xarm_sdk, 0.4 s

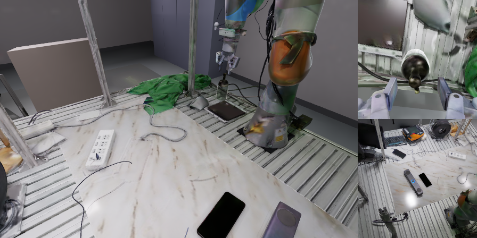R -87 -374 171, 8 0 -100, 15 -99 1, 60. Camera 731 317 574, -47 -66 -58, -81 58 0
arm.set_servo_cartesian([-87.1, -373.6, 171.2, 179.3, -4.8, 8.8])
arm.set_gripper_position(581)

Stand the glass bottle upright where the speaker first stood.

arm.set_servo_cartesian([-86.3, -370.8, 146.7, 179.9, -5.2, 8.7])
arm.set_gripper_position(196)
